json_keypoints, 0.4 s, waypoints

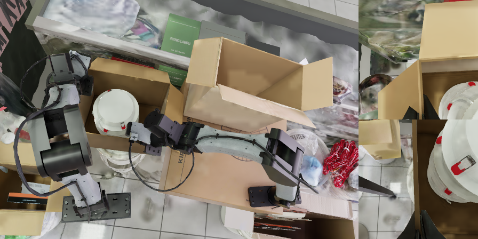R 207 179 26, 12 59 -80, 99 -16 2, 3. L 436 372 23, 57 -10 -81, -21 -98 -3, 3. Camera -5 206 892, 31 -19 -93, -6 -98 18
{"right": {"points": [192.9, 107.9, 122.2, 195.4, 180.7, 26.1, 218.2, 177.0, 26.7]}, "left": {"points": [367.6, 383.3, 120.8, 434.0, 360.3, 22.8, 438.8, 383.1, 23.5]}}

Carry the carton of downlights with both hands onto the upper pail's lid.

{"right": {"points": [194.0, 110.7, 108.3, 195.1, 185.2, 13.7, 214.9, 182.1, 13.6]}, "left": {"points": [364.6, 389.9, 108.1, 431.0, 365.7, 10.7, 435.2, 385.3, 10.7]}}
